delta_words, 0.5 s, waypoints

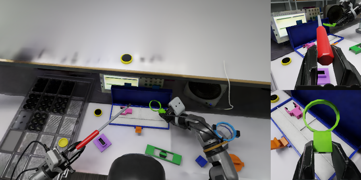R 128 729 391, -61 56 56, 72 10 68, 22. L -187 670 227, 72 -4 69, 69 6 -72, 18. Camera 820, 1 82 58, 100 -1 0

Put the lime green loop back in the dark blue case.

R left 12 down 35 away 2 tipnear 1 ccw 11 tipright 10 close 22 L left 2 up 2 tipaway 0 close 18
